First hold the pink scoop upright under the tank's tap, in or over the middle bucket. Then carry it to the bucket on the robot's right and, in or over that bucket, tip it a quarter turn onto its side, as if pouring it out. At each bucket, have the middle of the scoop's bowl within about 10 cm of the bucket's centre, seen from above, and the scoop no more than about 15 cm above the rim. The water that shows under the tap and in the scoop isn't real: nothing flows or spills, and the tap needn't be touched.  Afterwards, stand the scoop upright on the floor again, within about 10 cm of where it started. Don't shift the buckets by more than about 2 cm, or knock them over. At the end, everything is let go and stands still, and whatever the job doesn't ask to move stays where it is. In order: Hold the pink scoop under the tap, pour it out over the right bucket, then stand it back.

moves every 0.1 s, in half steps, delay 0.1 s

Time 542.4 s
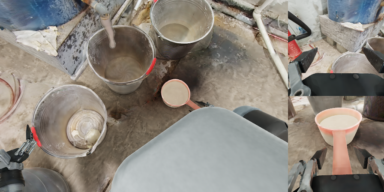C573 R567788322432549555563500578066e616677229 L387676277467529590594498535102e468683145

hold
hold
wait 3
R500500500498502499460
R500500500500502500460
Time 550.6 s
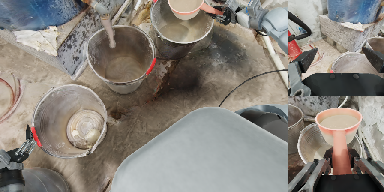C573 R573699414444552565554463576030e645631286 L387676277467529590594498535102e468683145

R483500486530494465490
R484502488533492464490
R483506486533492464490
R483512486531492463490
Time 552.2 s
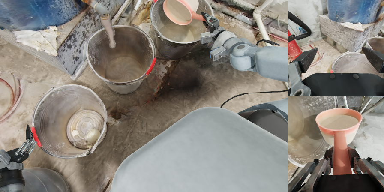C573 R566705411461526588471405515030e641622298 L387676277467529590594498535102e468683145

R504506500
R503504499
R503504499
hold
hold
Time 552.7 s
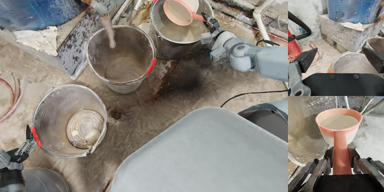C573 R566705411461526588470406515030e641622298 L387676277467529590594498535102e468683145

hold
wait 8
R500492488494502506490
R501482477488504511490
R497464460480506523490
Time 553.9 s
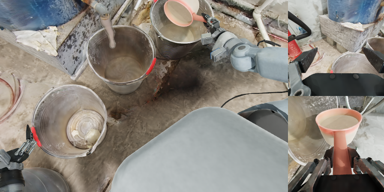C573 R567705409462529588473406520030e643623292 L387676277467529590594498535102e468683145

R492454445473506530490
R492446431465508539490
R492442424460510543490
R491444421460510543490
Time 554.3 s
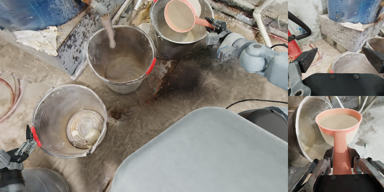C573 R567697395459541581500411545030e647624272 L387676277467529590594498535102e468683145

R490450420462510545490
R491462421460510543490
R493470422461508542490
R497480420461508542490
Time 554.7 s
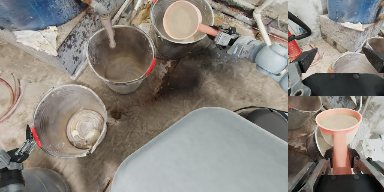C573 R566691380451549572527430566030e647625254 L387676277467529590594498535102e468683145

R498490418460510543490e482508420
R500506412459512542490e479508422
R498514411460512543490
R499542402462510540490
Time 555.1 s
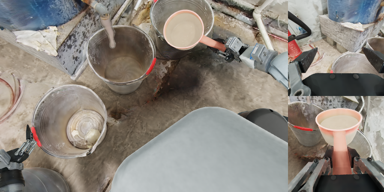C573 R566691360439552560553470580030e643625237 L387676277467529590594498535102e468683145

R501564398464510538490
R504588405471510527490
R504602412482508517490
R502612423491506511490
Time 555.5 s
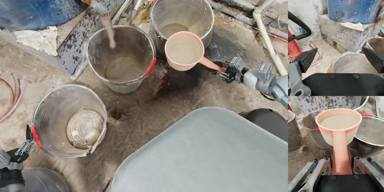C573 R566708341432551553560497580030e639627227 L387676277467529590594498535102e468683145

R502616435497504505490e480552473
R500622448e481566481
R500624455
R502628463499504502490
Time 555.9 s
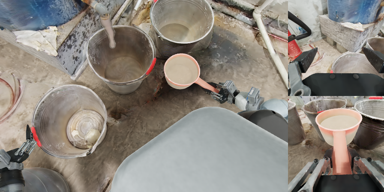C573 R566733329432550554561499579030e635638223 L387676277467529590594498535102e468683145

R502632468
R502632475
R503634481
R504624486
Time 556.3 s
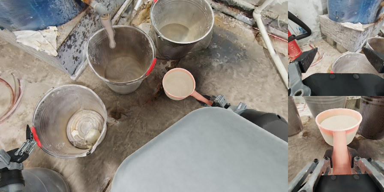C573 R567760323433550554562499578030e631654225 L387676277467529590594498535102e468683145

R502614489
R502592494e461574513
R500578496e462564511
R500558500
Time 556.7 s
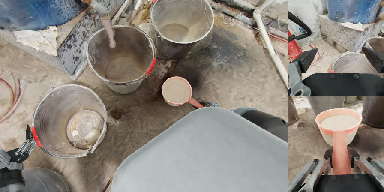C573 R568780322433551554562499578030e625668229 L387676277467529590594498535102e468683145

R497544501
R496530500
R494520498
R493512500
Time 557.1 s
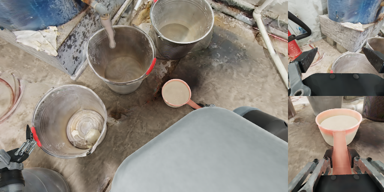C573 R568787322433551555563499578030e621673231 L387676277467529590594498535102e468683145

R494508498
R494504498
R494502498
R494500498
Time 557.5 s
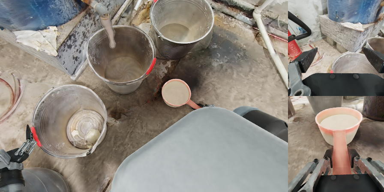C573 R568788322433551555563499578030e621675232 L387676277467529590594498535102e468683145

R494500498
R494500498e490506494
R494500498
hold
hold
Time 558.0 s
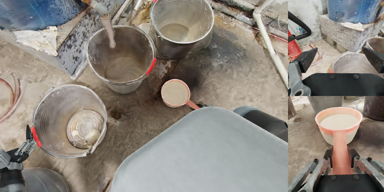C573 R567788321433550554563499578030e620675231 L387676277467529590594498535102e468683145

hold
R502498501500502500536
R502498501500502500536
R503494499502502501531
R504492498500500500513
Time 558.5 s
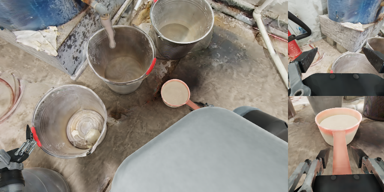C573 R567787322433550555563499578057e620675231 L387676277467529590594498535102e468683145

R510472492
R514450490
R520426484
R521410482
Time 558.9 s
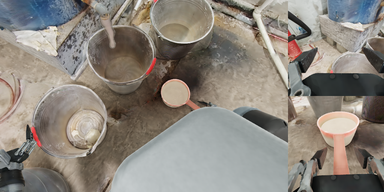C573 R570779320433550555563500577065e623668227 L387676277467529590594498535102e468683145

R520416484
R516428486
R507460493
R502486497e497494491
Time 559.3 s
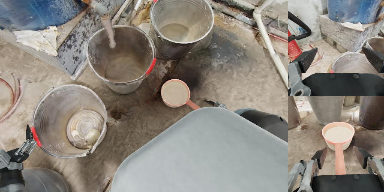C573 R573765317433550555563499578065e627658222 L387676277467529590594498535102e468683145

Re494504494
hold
hold
hold
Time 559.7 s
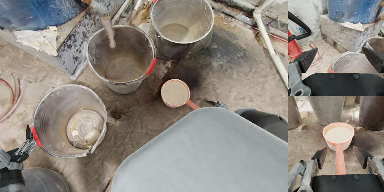C573 R574765317433550555563500578065e627657221 L387676277467529590594498535102e468683145

hold
hold
hold
hold
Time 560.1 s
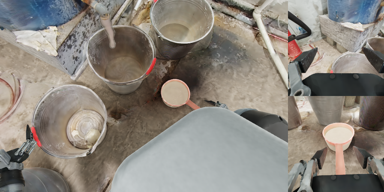C573 R573765317433550555563500578065e627657221 L387676277467529590594498535102e468683145

hold
hold
hold
hold
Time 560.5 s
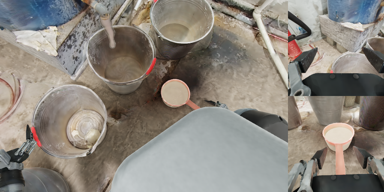C573 R573765317433550555563500578065e627657221 L387676277467529590594498535102e468683145

hold
hold
hold
hold
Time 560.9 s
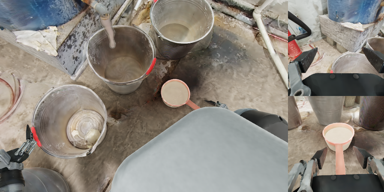C573 R573765317433550555563500578065e627657221 L387676277467529590594498535102e468683145

done
